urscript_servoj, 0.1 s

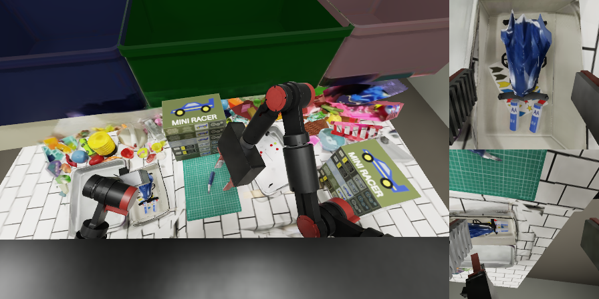R joints 135 -118 -97 -78 11 126 102, 350 0 262, -13 36 -92, -94 -33 0, 69. L joints -73 -101 126 -127 38 98 -39, 387 328 122, 40 15 -90, 36 -93 0, 56. Torso joints 650. Base. Head 0 58. Camera 109 -1 792, 53 -1 -85, -1 -100 0
servoj([2.3639, -2.0541, -1.6903, -1.3626, 0.1841, 2.1911, 1.7775]) # right
rq_move(4) # right
servoj([-1.2768, -1.7556, 2.2039, -2.2085, 0.6679, 1.7123, -0.6865]) # left
rq_move(50) # left
set_torso([0.650])
set_base([0.000, 0.000, 0.0000])
set_head([-0.0001, 1.0121])

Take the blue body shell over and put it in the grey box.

halt
